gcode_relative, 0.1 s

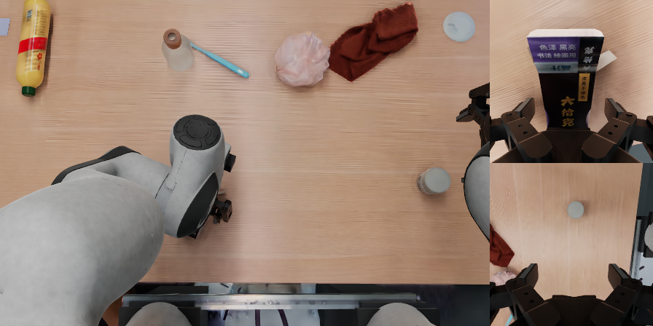R 333 -258 320, 2 0 -100, -100 0 -2, 85. L 264 174 23, -28 12 -95, -39 -92 0, 85. Camera 202 60 911, 18 1 -98, 0 -100 -1

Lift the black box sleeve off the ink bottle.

T2 G91 G1 X-0.2 Y0.0 Z-0.3
